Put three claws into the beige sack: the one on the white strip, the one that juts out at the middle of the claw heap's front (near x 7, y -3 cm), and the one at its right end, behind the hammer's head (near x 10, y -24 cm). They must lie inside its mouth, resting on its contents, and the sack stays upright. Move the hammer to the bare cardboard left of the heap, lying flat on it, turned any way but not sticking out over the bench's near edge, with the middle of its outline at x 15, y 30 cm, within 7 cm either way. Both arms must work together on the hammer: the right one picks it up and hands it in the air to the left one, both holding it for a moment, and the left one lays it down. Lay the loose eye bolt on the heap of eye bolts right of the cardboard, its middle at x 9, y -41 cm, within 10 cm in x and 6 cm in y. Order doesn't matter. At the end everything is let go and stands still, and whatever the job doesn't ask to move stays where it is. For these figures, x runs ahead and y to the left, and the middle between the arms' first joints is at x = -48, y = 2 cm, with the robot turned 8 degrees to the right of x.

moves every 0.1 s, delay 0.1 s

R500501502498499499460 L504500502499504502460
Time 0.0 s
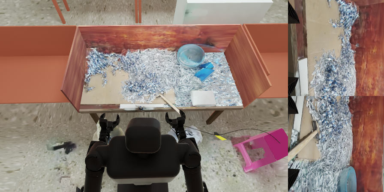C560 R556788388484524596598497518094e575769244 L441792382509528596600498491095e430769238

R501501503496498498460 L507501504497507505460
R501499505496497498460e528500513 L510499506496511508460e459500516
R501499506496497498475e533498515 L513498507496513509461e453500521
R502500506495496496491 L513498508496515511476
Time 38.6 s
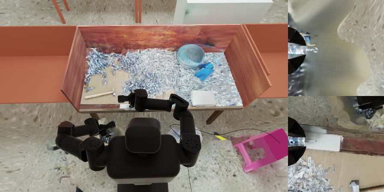C560 R474805405476595518487479597018e558740361 L424876363521597510543501409017e383745319

R500506499 L499509499
R500506500501501500490 L499509499
R500506500 L500508499
R500505499 L500507499
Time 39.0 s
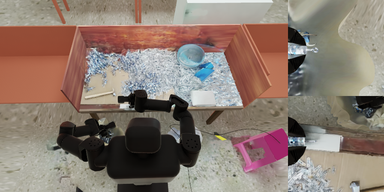C560 R473806405476595518487478597018e558741361 L424879363521597510543501409017e384747319

R500502500500500499518 L499504499500501500514
R501501501500500499518 L499502499500501500514
R501501501500500500515 L499501498499500500512
R502501500500500500507 L499501498499500500505
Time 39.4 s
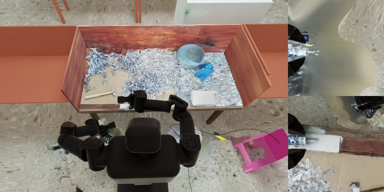C560 R473807405476595518487478597030e558741361 L424881363521597510542501409027e385748320

R502501500
hold
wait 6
R504489499 L500488499
R508477497500502500500 L500476500
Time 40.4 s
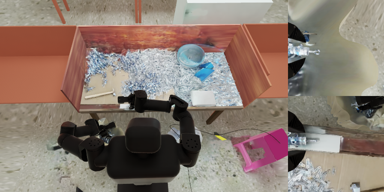C560 R474807404476595518488478597034e558741361 L424880363521597509542500409030e384747319

R512471499500505500487 L502464503
R514472501499508500487 L504457503
R517481505498511501490 L506457503
R517489507498512501500 L508459505
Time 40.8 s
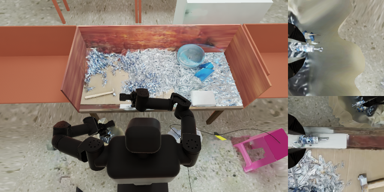C560 R480798404478596519497480598024e561737362 L424867362520598509542500409030e379740316

R515495506498511501500 L508466504
R514498506498511501500 L509466506
R518496510499514500500e507460510 L510464505
R520492513499516500500e506464509 L510466507e495492491
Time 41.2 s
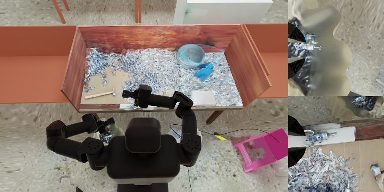C560 R485797405480596518510484598022e563734363 L426853362520598509542499409030e375733313

R522491514499518501500e506472506 L511467508502501500500e496494494
R524492516499519501500e507480503 L513466508501502500500
R520494515499516500500 L514468509
R518496513498514500500 L513468514502502500500
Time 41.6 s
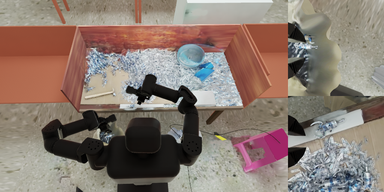C560 R494796409484597520532485594022e565725365 L431840364520598508540499409030e374730311

R516498509497514501500 L515468513501502501500
R518499510498513501500 L516469514501503500500
R518498510498513501500 L516469516501503500500
R518499509498514501500 L515468516501503500500
